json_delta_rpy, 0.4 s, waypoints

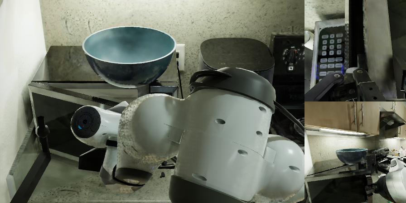R 334 269 206, 73 -20 -65, 26 96 0, 33. Camera -675 237 928, 86 -5 -51, -5 -100 0

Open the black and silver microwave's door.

{"arm": {"position": {"x": 0.0, "y": -0.1, "z": 0.0}, "rotation": {"roll": -0.4, "pitch": 0.1, "yaw": 0.3}, "grip": 0.59}}
